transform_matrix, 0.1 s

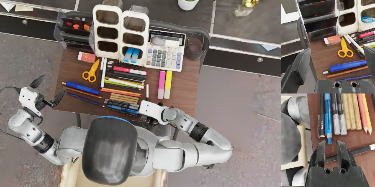R 137 -47 26, 4 70 -71, 99 -10 -5, 19. L 174 282 170, 90 -33 -28, -34 -94 3, 84. Camera 46 -43 1014, 17 2 -99, 16 -99 1
right matrix: 0.106 0.994 0.040 0.137 0.706 -0.103 0.700 -0.047 0.700 -0.046 -0.713 0.026; gripper: 0.019
left matrix: 0.268 -0.339 0.902 0.174 -0.069 -0.940 -0.333 0.282 0.961 0.027 -0.276 0.170; gripper: 0.084

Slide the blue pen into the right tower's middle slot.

right matrix: 0.076 0.997 0.031 0.136 0.689 -0.075 0.721 -0.043 0.721 -0.033 -0.692 0.011; gripper: 0.018
